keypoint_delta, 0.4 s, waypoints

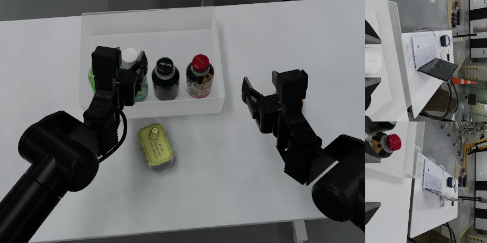R 162 805 441, -21 39 90, 97 0 23, 55. L -114 810 504, 18 36 92, 98 0 -19, 47. Camera 992, 0 92 40, 100 0 0

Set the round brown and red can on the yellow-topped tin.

R523531501503532494556534480 L498494493508501498490501502
